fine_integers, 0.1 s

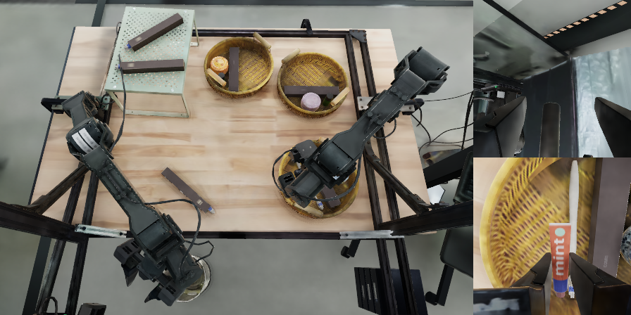R -226 -212 88, 9 0 -100, 39 -92 3, 14. L -511 229 88, -64 48 -60, -61 -79 1, 55. Camera -438 -11 854, 34 0 -94, 0 -100 0
-22579,-21184,8750,30620,6197,1442,1364,-51142,22894,8811,-24471,8392,12276,5548

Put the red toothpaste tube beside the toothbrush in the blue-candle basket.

-22590,-21175,8760,30624,6197,1438,898,-50163,22143,8856,-24959,9679,12203,5636
